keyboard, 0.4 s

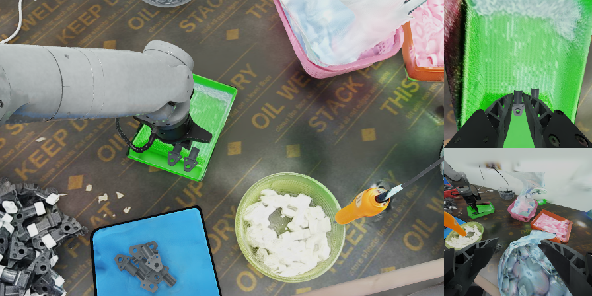R 470 526 210, -47 58 67, 81 -3 59, 79. L -89 798 323, 2 100 2, 94 -1 -34, 15. Camera 824, 0 93 37, 100 0 0

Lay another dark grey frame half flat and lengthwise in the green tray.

L> f3 x14
